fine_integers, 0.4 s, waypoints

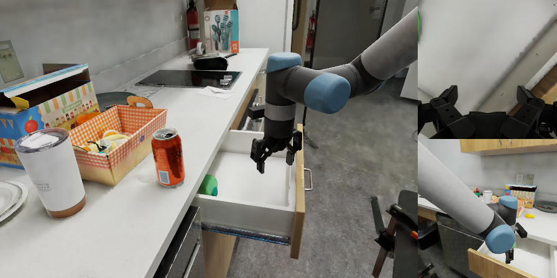R 501 -122 -50, 0 -1 -100, -57 -82 0, 85. Camera 291 492 381, 51 -72 -47, -83 -55 -5
50116,-12205,-4978,29939,-9376,51,8475

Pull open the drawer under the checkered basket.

47909,-12940,-4956,29940,-9387,69,8458
